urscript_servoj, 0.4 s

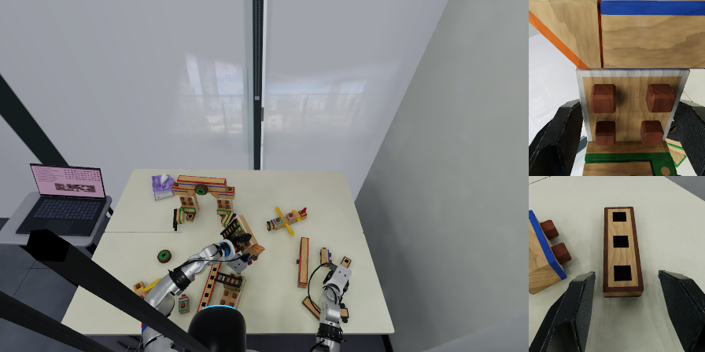R joints -14 -35 -20 7 46 37 -27, 316 -394 30, 67 -53 -52, -62 -79 0, 47. L joints -77 39 -52 11 33 -9 -45, 399 -29 157, 58 -58 -57, -16 60 -78, 63. Camera -62 -68 1000, 68 -4 -73, -3 -100 2
servoj([-0.2386, -0.6065, -0.3480, 0.1157, 0.7989, 0.6521, -0.4706]) # right
rq_move(108) # right
servoj([-1.3397, 0.6769, -0.9101, 0.1987, 0.5782, -0.1556, -0.7846]) # left
rq_move(57) # left

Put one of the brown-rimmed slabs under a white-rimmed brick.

servoj([-0.2814, -0.5995, -0.3156, 0.2423, 0.7489, 0.5700, -0.4076]) # right
rq_move(107) # right
rq_move(186) # left
